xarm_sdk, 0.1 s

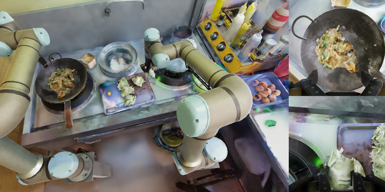R 518 -112 192, 1 0 -100, -20 98 0, 37. L 577 549 291, 0 -1 -100, -64 -77 0, 87. Camera -105 -26 1051, 47 -3 -88, -9 -100 -2
right.set_servo_cartesian([518.1, -112.0, 191.5, -179.9, 0.4, -168.3])
right.set_gripper_position(362)
left.set_servo_cartesian([576.8, 549.1, 291.3, 179.8, -0.3, -39.5])
left.set_gripper_position(842)

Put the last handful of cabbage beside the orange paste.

right.set_servo_cartesian([521.2, -31.0, 187.8, -179.9, 0.7, -167.2])
right.set_gripper_position(0)
left.set_servo_cartesian([576.9, 549.0, 291.1, 179.8, -0.2, -39.4])
left.set_gripper_position(849)
